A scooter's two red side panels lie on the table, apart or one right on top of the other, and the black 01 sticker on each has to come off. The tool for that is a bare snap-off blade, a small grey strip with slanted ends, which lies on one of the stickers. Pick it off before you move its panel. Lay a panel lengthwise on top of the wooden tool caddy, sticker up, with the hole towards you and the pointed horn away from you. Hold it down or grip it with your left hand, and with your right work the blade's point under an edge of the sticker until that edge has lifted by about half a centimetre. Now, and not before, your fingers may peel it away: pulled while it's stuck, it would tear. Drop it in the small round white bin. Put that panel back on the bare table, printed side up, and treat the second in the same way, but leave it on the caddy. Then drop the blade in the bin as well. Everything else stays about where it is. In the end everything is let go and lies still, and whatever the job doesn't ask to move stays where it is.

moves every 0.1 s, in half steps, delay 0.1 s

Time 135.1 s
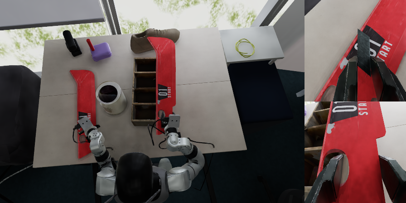C570 R516727323491543590599516502046e550732266 L405748314439555557575520563016e444742258

R417514515495494490490
R427516514495494490490
R451522511495498490490
R461528508492500494490
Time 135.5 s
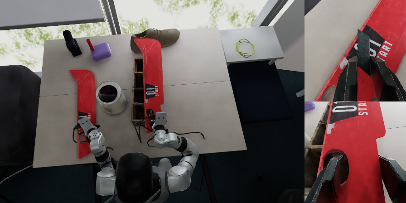C570 R502729325488547588599513506046e544729275 L405748314439555557575520563016e444742258

R478530505492500494490
R488526505494500496490
R492524505494500496490
R492524505494500496490
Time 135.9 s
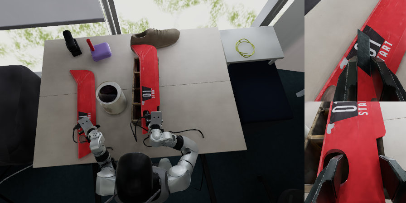C570 R498735325489553584599512505046e543728278 L405748314439555557575520563016e444742258

R494514506
R494510504
R494508502
R496508502
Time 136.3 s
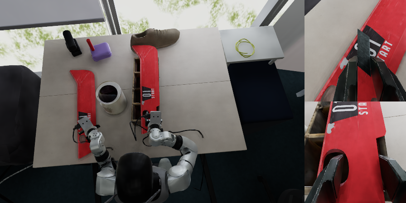C570 R498736325490554583599512504046e542728278 L405748314439555557575520563016e444742258

R496508502
R494508502
R496508502
R496508502
R496508502
R496508502
R496508502
R496508502
R496508502
R496508502500498496514
R496508502500498496509
R496508502500498496507
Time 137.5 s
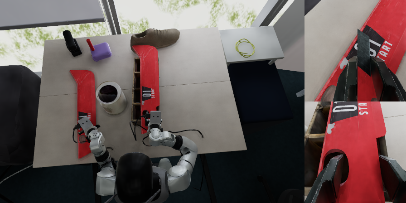C570 R497736325489554584599513505050e542728278 L405748314439555557575520563016e444742258

R500508500
R500508500
R502508500
R502498498500498498500 L508488500502506500490
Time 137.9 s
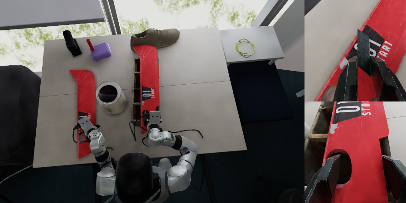C570 R497736325489553584599513505053e542728278 L405748314439555557575520563016e443742258

R502488498502498498500 L516478499502514502490
R504482498504498500500 L520472499502518502490
R506476498 L522474499500520500490
R504468500508498502500 L526474502500520498490
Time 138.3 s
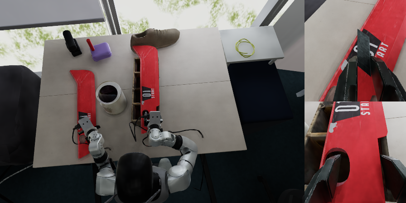C570 R498736325489554584599511506053e542728278 L407744314440552561578522558016e440741257

R500466500510496503500 L530476502500522494490
R500464500512494501500 L530478500500522496490
R500464500512494499500 L526474498502522498490
R502458500514490493500e523462515 L530466498502526500490
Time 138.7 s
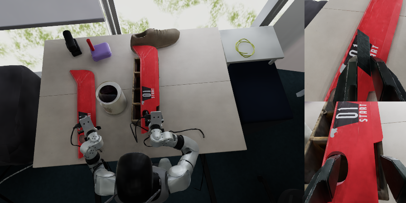C570 R499732325488550585599510508053e544726278 L411739314448551569585522548016e432738256

R502458498515484489500 L532460496502530500490
R504458494519472477500 L540450496502540500490
R502456492524462467500 L552444497502548500490e408424460
R506448492531450456500 L562442496502554500490e403404448
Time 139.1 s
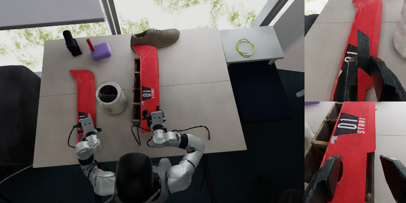C570 R501726325485544588598498518053e550719279 L416730314461549578592524530016e423732254

R506442492535444450500 L570438498506558500490
R505446490537442450500 L578446503508558495490
R499448490541444452500 L566446502508554498490e478456493
R497452492547450459500 L556452501508550502490e486468499
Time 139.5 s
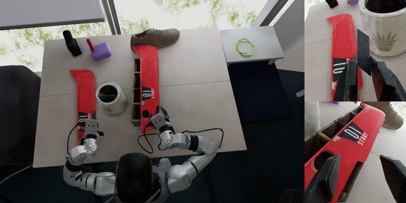C570 R503719323467536587582465546053e559708275 L429722313491548587596526496016e411718248

R492454494549456461500 L548456503508548504490
R488454495552462465500 L542462505510542505490
R486454495554466469500 L534468504508538504490e499492510
R484460493550468473494 L528476502506532504490e494484498
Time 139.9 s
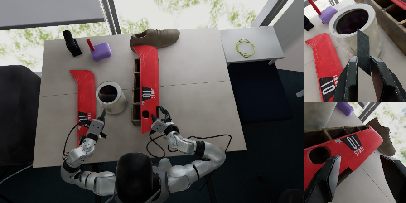C570 R503715322451526584557437553053e565703268 L440716313519546587590528466016e410715250

R485464491548470475494 L524474505508528504490
R479466487550468471493 L534470506510534503490
R477468487556466469495 L538472508510538505490
R473470482564460464493 L546470509510546507490e490466495
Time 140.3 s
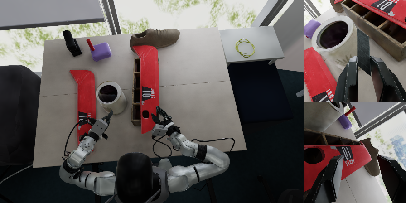C570 R500711320440513579536417542045e568700263 L447714312537546580579530446016e409713251

R469474478569456460495 L554468509510552507490e490460499
R466476474571452456493 L560464510512556505490
R466480474569452456494 L562466510512556503490
R468482474569452456492 L560470510510556505490
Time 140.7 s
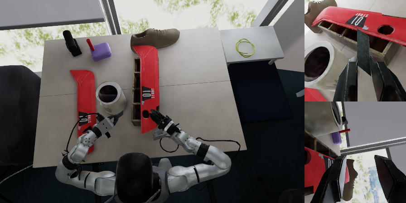C570 R495707317423501563508401512036e568699261 L459710312561545565555534424016e408707252

R468486474569452456495 L558474510508556504490
R470488474567454456493 L552480509506554504490
R473490476563456458495 L550484507504550504490
R485494487540474474500 L525490510504528504490
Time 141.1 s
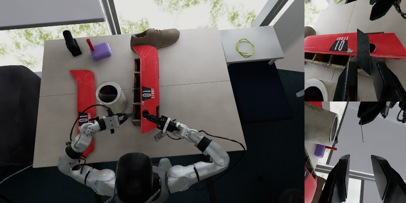C570 R489704312407502538486405471027e567698265 L471706312580545540523539411016e411704261

R496498496517488487500 L505494510502510502490
L493492510
R500492502 L493482510506496496490
R500490502 L493480510506496496490
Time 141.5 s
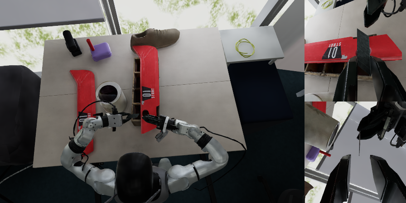C570 R488705310405507530481411460026e566698267 L474708312582548531513537408016e413704265

R500490502 L495478510508496497490
R500490502 L496484508506496496490
R500492502 L498488506
R502494502 L498494504
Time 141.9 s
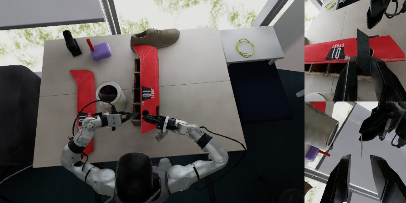C570 R488704311405507530481411459026e566698267 L473705313583546533514540409016e413704265

hold
hold
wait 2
R477496509
R457492517
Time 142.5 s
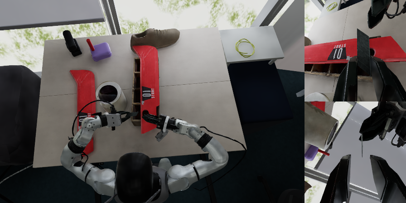C570 R488703311405506530481411458026e565698268 L473705313583545534515540410016e413704265

R446496523500500500492
R450506523498502498492
R469510514498502498495
R487510509
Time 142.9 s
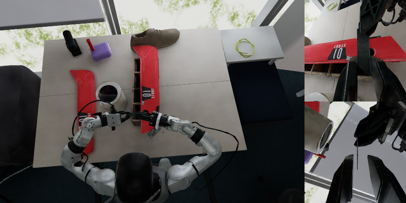C570 R479702314404505529482411457019e561702275 L473705313583545534515540410016e412704265

R500508506
R498504502
R498504500500500500482
R498504498500500500482
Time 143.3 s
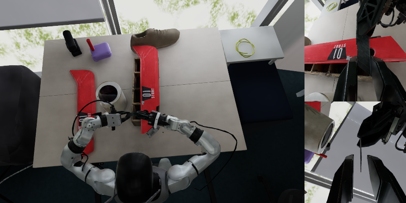C570 R478702315405506530481411458012e560702276 L473705313583545534515540410016e412704265

R498502500500500500494
hold
hold
hold
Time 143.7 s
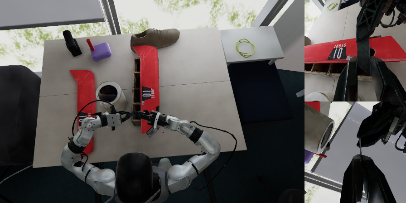C570 R478702315405505530482411458001e560702276 L473705313583545534515540410016e412704265

L500498498500502500514
L500498498500502500514
L500498498500500500511
R500496498 L500500500
R500496498
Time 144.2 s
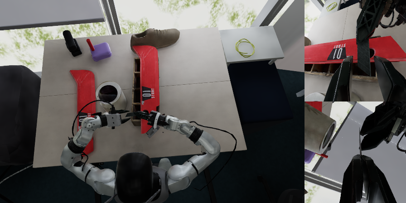C570 R478703315405507530480411458002e560703276 L473705313583545534515540410028e412704265

hold
hold
L475488490496494498500
L449476481494488496500
R516504505496504500499 L461484486487474487500
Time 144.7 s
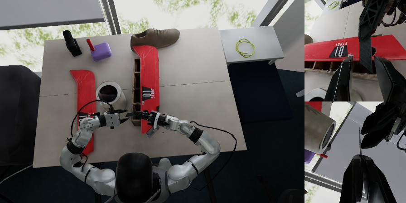C570 R478703315405506530481411458002e560702275 L470704313581545537518540410028e412704263

R531508512490510499499 L490496495483464479500
R553518521482516499499 L512512505480456475500
R563520526476518499499 L517522509478454475500
R568522528474518500499 L519526509479458477500
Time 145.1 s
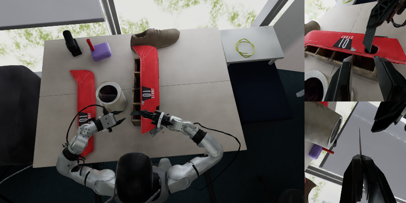C570 R484706317407510536476409465002e563701272 L467704313576540551542528414028e410704259

R566520528474518500499 L515528509481460479500
R565520526476518501499 L514528507485464479500
R563520526476518501499 L514528507485464479500
R566524528474520500499e509498481 L515528509488462475500
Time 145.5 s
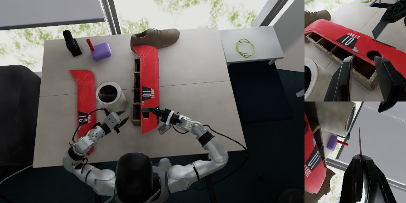C570 R496709322412517545472406480002e566698267 L470707315567535566566514426028e413711262

R570526530472522500499e507500482 L520530507488462473500
R574520533474522500499 L522530507486460471500
R578516533476522499499 L521528509486456469500
R584524535472524498499 L521534509480454467500
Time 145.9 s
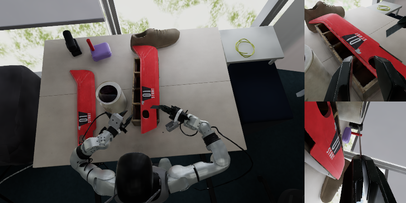C570 R508714327418525552470405498002e567697264 L473711318554529579583499444028e417719265

R588532536468526498499 L521536509476450466500
R584530533470526500499 L523540509472452468500
R578526531472524500499 L526540508468454468500
R549516517482514501499 L523544509468458474500
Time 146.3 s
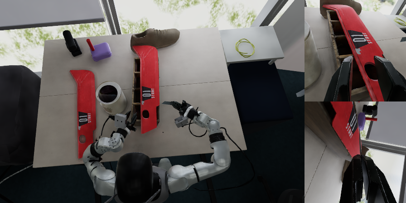C570 R523718333427536559469407518002e567696264 L477716320534531589593474473028e428727269

R524506507490508501499 L519548511467462480500
R508502500 L520558507464476494500
L522562503464486506500
L516544499475496508500
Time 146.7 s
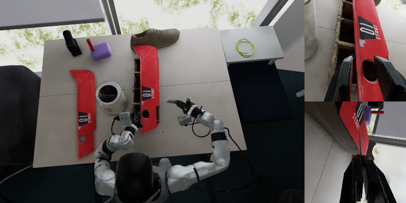C570 R527720334430539559470408525002e567697265 L480723322519545587592462499028e438731272

L513534491484500503500
L517522487490504495500
L510508493
L508504495
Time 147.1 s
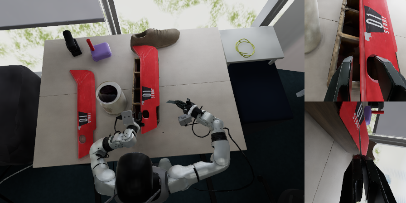C570 R527720334430539559470408526002e567696265 L480728323516552584593465505028e434726276

L508504495
L506504496
L504502496
hold
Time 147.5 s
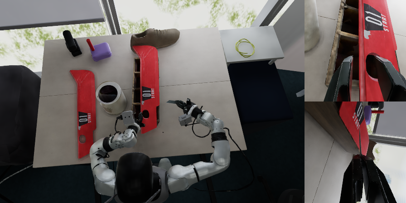C570 R527720334430539560470408526002e567696265 L481728322517553583593464504028e435726276

hold
hold
hold
R484510525500494500499 L508510504498502500500
R471518548500490500499 L513522509
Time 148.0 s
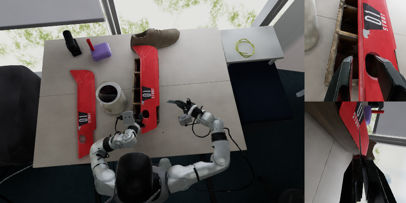C570 R527720335430539560471408526002e566697266 L482728322518553583593464503028e435726276

R481520543500494498499 L509520509
R490526531 L505520512500500502500
R480524525498500496499 L505518512
R475518520 L503516510
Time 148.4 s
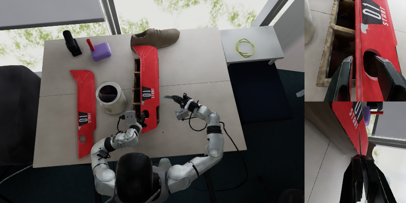C570 R522722342427538557471407525002e562701273 L484732323520555581593463502028e436727275

R479516519 L502512508
R479514517 L500510508500500502500
R473514516 L502512508
R481512511 L500508508
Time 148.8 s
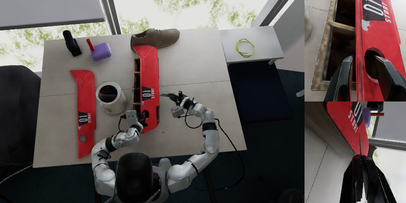C570 R518724345427538557471408525002e559703277 L485735324520555581593464502028e436728275

R485510509 L500506506
R484508507 L498506506
R481508509 L500506506
R481508509 L500506506
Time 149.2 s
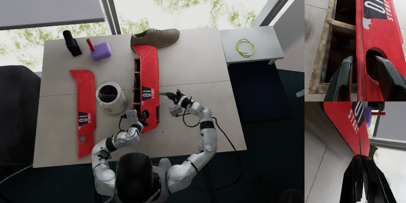C570 R516725347428539557471408525002e557704279 L485736324520556581593464502028e436728275

R481508509 L500506506502500504500
R486506507 L498506506
R490504503 L498502504
R492502500 L498500504
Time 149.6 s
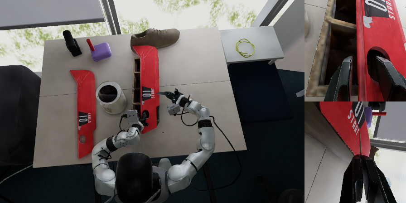C570 R514726349428539557470408525002e556705280 L485737325520556580593464502028e437728274

R492502500 L498500504
R492500500
R494502498 L498500502500498502472
R494500498 L498500502500498500472
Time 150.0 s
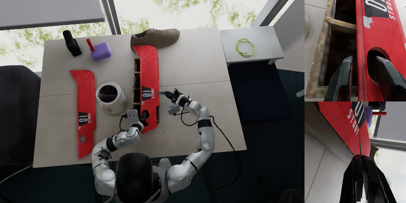C570 R514727349428539557470408525002e555705281 L485737325520556581593464502024e437728274

R496500498 L496500502500500502481
L496502500500500502483
L496502500500498502483
L496500502500498500483
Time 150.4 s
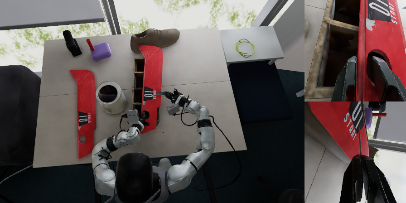C570 R513727349428539557470408525002e556705280 L486737325520555581593464502018e437728275

L498500500
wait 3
R500514496500506500499
R500528492500514500499
R494528494500514498499
R488512501502508500499
R482504503
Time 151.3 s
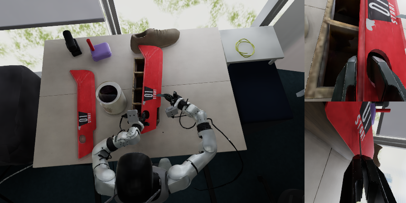C570 R513731348431540561471408527002e558706277 L486737325520555581593464501018e437729275

R484504501
R482504499
R482502499
R486504499
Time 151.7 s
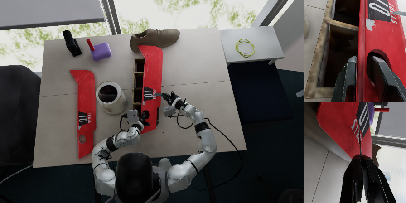C570 R511730348432539562472408526001e558707278 L486737325520555581593464502018e437729275

R484502497
R480502497
R482502497
R480500497
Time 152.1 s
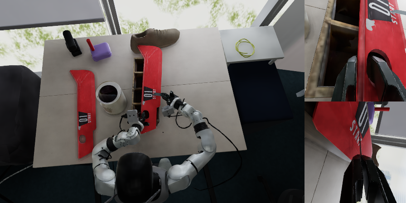C570 R509730349433539563471408526002e557707278 L485737325519555581593464502018e437729275

R478498497
R478498497
R482500495
R484500493
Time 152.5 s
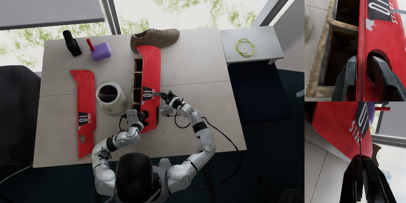C570 R508730349434540563471408527002e557707278 L485737325518555581593465503018e437729274

R486500493
R486500493
R486500493
R488500493
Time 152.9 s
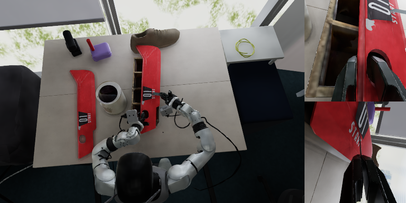C570 R508730349434540563471408527002e557707278 L485737325518555581593465503018e437729274

R490500493
R494500496
hold
R506500502
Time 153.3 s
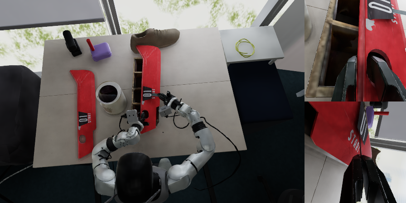C570 R506730348431539561471408526002e557708279 L485737325518555581593465503018e437729274

R506500504
R506500504
R506500502
R506500502
R504500502
R504500502
hold
R512500501
R522498501
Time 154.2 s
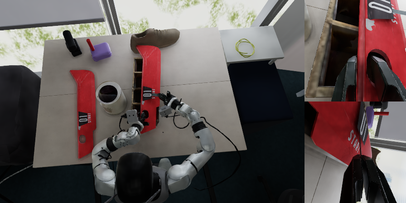C570 R506730348431539561471408527002e557707279 L485737325518555581593465503018e437729274

R528496500
R528496500
R561478482502502504499 L502500500500502500514
R592458464504502506499 L502500500500502500512
